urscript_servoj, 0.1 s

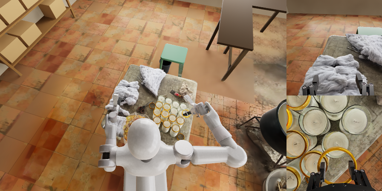R joints 65 89 -75 -109 73 63 16, 376 -378 233, 26 15 -95, 45 -89 -1, 44. L joints 0 9 1 -102 -9 26 -7, 567 216 242, 96 -15 -24, -15 -99 2, 71. Camera -113 5 1454, 49 0 -87, -2 -100 -1
servoj([1.1409, 1.5529, -1.3027, -1.9043, 1.2679, 1.0932, 0.2752]) # right
rq_move(95) # right
servoj([-0.0086, 0.1640, 0.0177, -1.7792, -0.1653, 0.4538, -0.1140]) # left
rq_move(0) # left

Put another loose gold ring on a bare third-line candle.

servoj([1.1363, 1.5199, -1.3086, -1.8809, 1.2765, 1.0896, 0.2523]) # right
rq_move(56) # right
